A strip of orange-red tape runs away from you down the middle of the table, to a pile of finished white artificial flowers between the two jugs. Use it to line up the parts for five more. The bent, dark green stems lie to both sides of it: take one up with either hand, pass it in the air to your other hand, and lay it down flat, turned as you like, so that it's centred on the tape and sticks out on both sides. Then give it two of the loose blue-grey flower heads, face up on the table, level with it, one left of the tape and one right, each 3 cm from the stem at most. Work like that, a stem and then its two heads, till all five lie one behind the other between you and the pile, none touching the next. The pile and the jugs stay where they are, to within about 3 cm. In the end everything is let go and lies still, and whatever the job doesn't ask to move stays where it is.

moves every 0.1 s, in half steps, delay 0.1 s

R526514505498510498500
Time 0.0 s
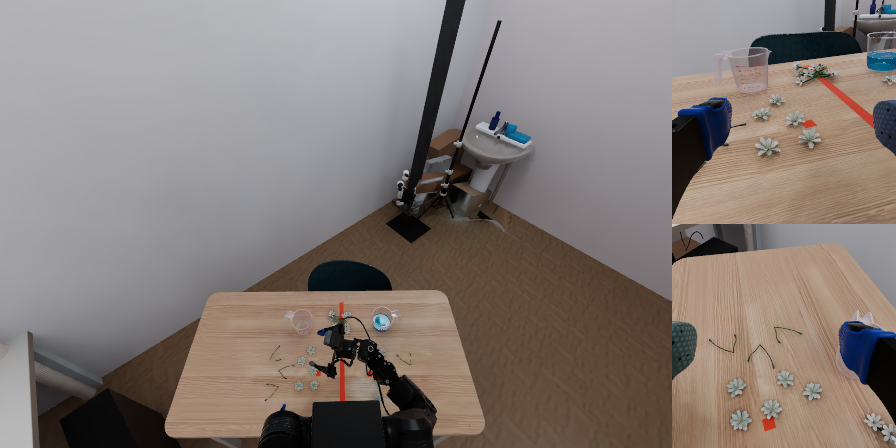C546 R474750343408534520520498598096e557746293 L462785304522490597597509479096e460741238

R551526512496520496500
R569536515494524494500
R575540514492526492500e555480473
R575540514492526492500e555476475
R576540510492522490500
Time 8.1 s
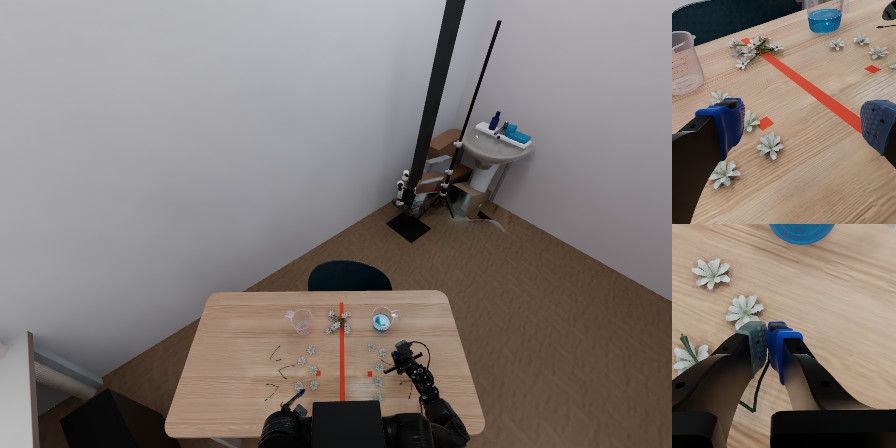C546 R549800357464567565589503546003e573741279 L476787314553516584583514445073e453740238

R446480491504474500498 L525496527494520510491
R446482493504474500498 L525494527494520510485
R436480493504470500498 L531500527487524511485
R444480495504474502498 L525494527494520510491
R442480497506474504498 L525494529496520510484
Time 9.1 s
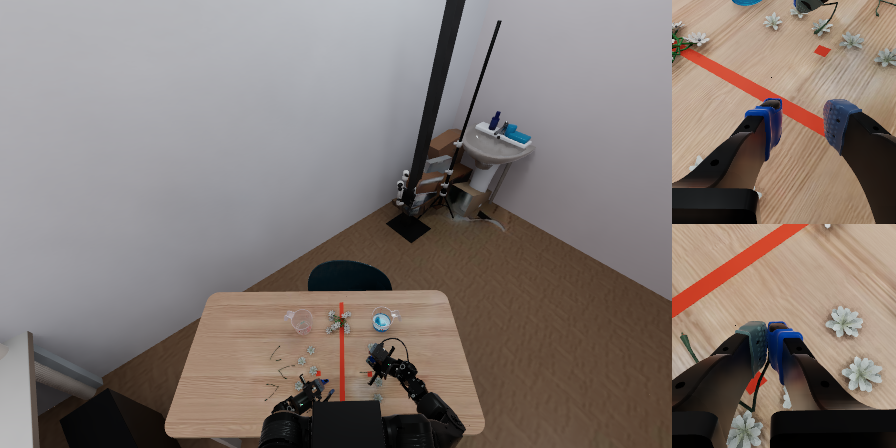C546 R520797349438567541556502583003e571742283 L491789324574542552553510416022e445745252

R442484501504478504498 L522494533498516508500e477506553
R446488501504478504498 L525500525492518508500e473504557
R446490501504478504498e488496535 L517502523494518510500
R456490504504482504498e492492534 L511500525498514508500
R466490508506486502498 L513502517496512506500
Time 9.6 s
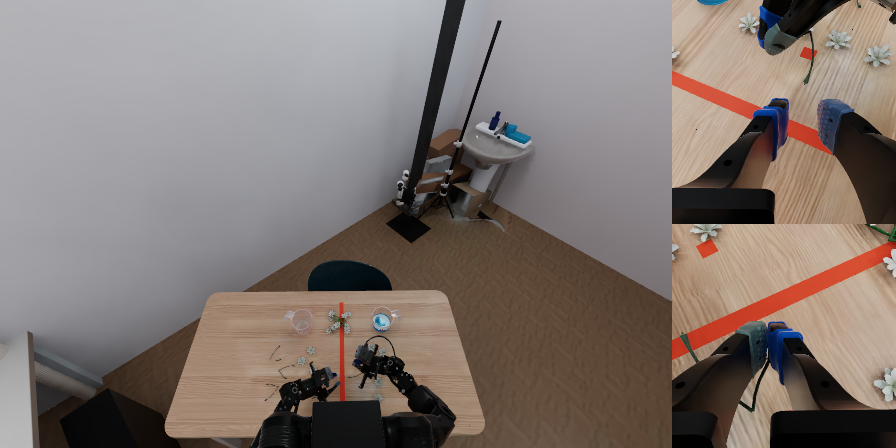C546 R508797346431567528540503592003e567743289 L496789329578550539540508409021e442747263

R471490511506490502498 L513504515496510504500e482496543
R474492505504490504498 L513504513498510504500e480494541
R476492505502492504498 L503508512498510508500
R480494507502492502498e497490526 L503504514498508506500
R478494507504492502498e497488528 L505504512498506504500
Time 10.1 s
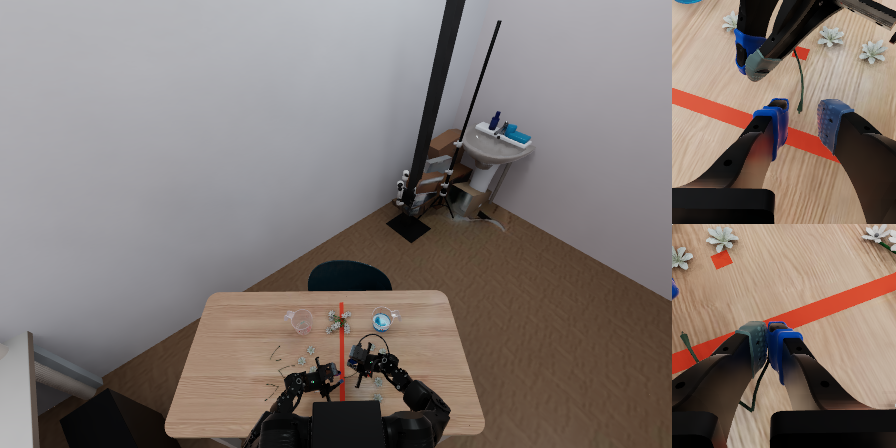C546 R503797345428566523533503595003e565742293 L499791331579554530532506406021e440746271

R482492509504492502498 L508504510498506502500e486490535
R487490511504496502498 L510502506498506502500e480488535
R490490510 L498502506
R492490506 L494498510
R494492506 L496500504
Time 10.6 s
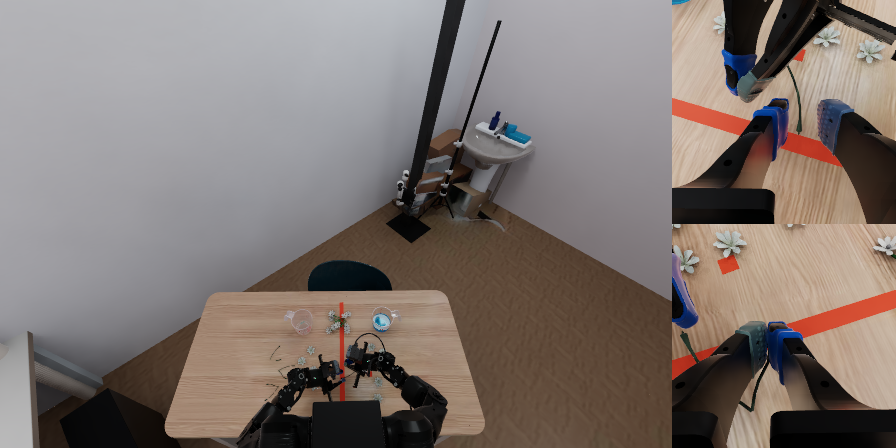C546 R502797346428566521530502595003e564741296 L501791332579555526529504404021e438745275

R494492506
R494492506
R496492504
R498496502
hold
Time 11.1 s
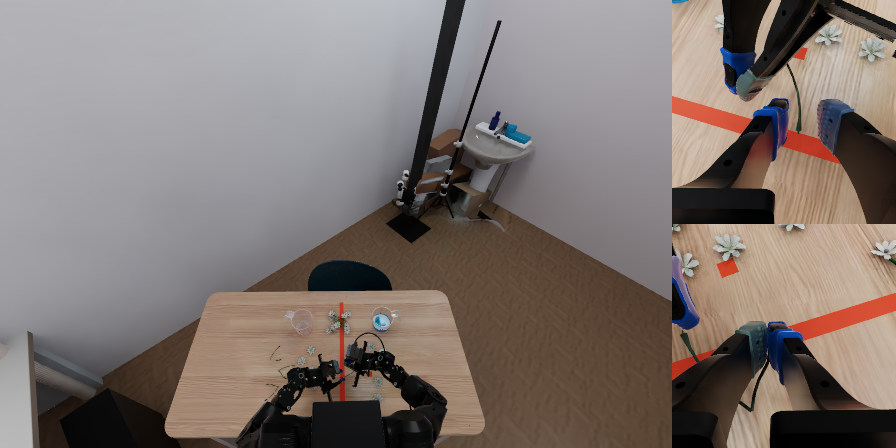C546 R501797346428566521530501596003e564741296 L501791332579556526529504404021e438745276

hold
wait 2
L504512502498502502500
L508520504496504504500
L510520504496504504500
L514512505498506502500e496492532
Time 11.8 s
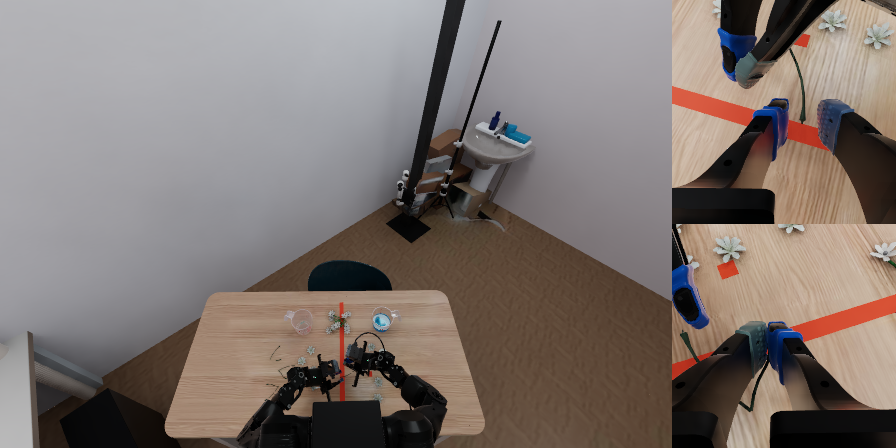C546 R501796347427565522530501596003e564741296 L500795333577559524528503404021e439745278

L510510502e490488532
L504508504
L498512508500500504500
L504514502
L508510502e497492524
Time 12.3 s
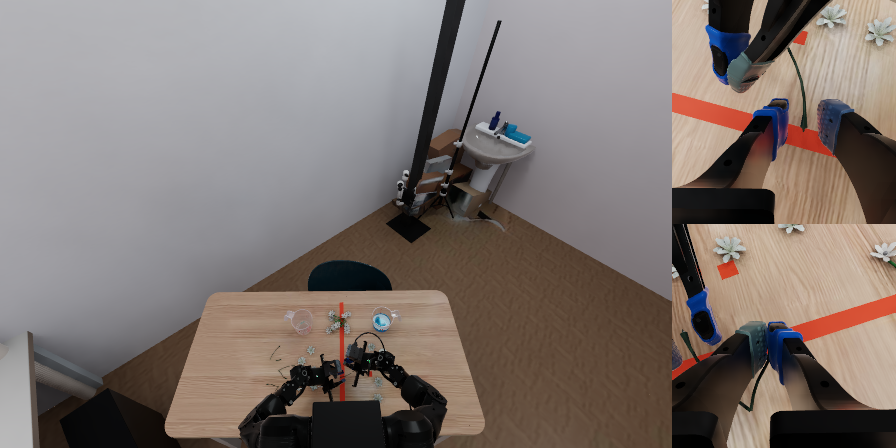C546 R501796347427565522530501596003e564741296 L501798333577561522526502403021e438744282

L508504500500502500479e493490522
L502498500502504500479
L498498504502500500491
hold
hold
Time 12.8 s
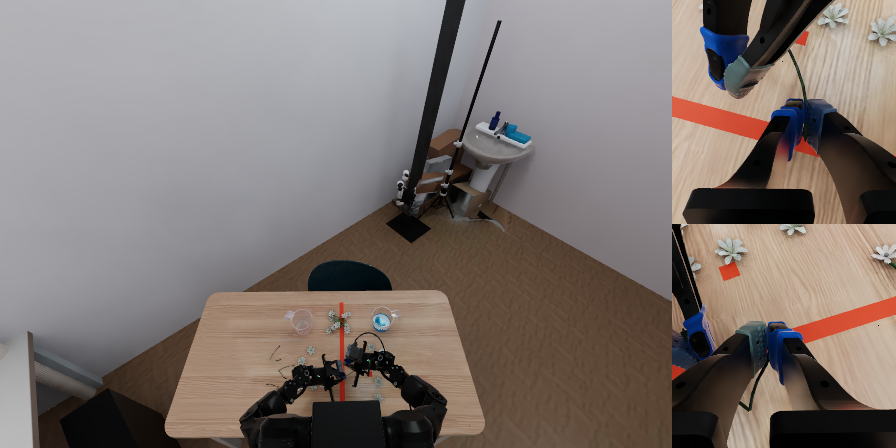C546 R501796346427565521529502596003e564741296 L503799334577560522525503403003e438743285

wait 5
R500500500500500500514
R500500500500500500512
R500500500500500500508
hold
hold
hold
R516480503498506500500 L497510514500494500498
R534460504498512498500 L497518530500486500498
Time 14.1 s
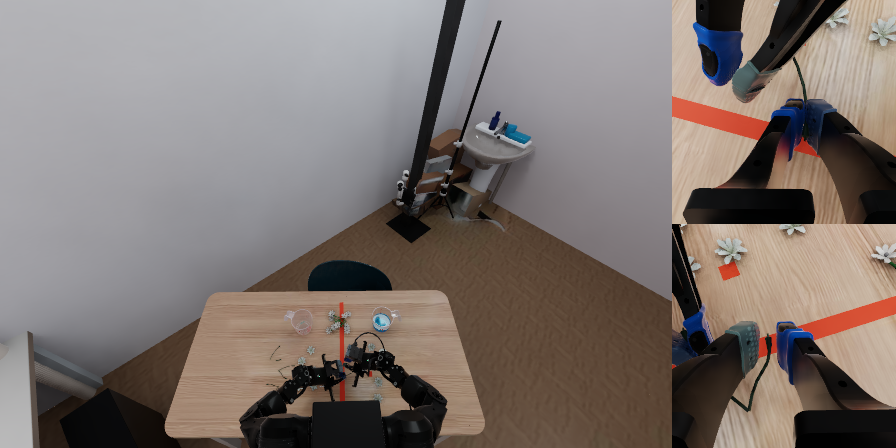C546 R500795346427565521530503595014e566741295 L502799334577560522527502404003e439743285

R557462521498524496500 L498518546500474500498
R571478531496532492500 L503506556502466496498
R551492522496524492500 L504500536500478496498e510502510
R545500526496524494507e516486501 L504502532498478496498e512502511
R552510537494530494507e510488504 L500506544500470498498
